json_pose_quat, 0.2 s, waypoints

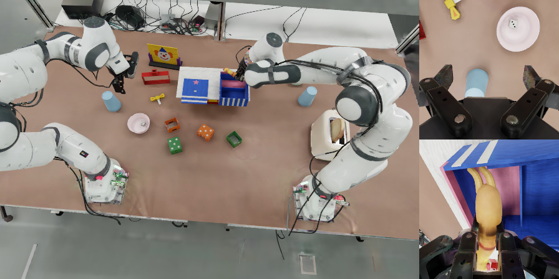R 513 -96 209, 23 31 -92, -97 16 -19, 16. L 357 432 265, 0 1 -100, -100 -2 0, 85. Camera -292 -4 1190, 40 2 -92, 8 -100 2
{"right": {"position": [0.513, -0.096, 0.209], "rotation": [0.195, -0.646, 0.736, 0.042], "gripper": 0.016}, "left": {"position": [0.357, 0.432, 0.265], "rotation": [0.001, -0.714, 0.700, 0.003], "gripper": 0.085}}

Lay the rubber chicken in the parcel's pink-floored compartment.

{"right": {"position": [0.514, -0.093, 0.169], "rotation": [0.200, -0.649, 0.732, 0.052], "gripper": 0.000}, "left": {"position": [0.357, 0.433, 0.265], "rotation": [0.003, -0.711, 0.703, 0.000]}}
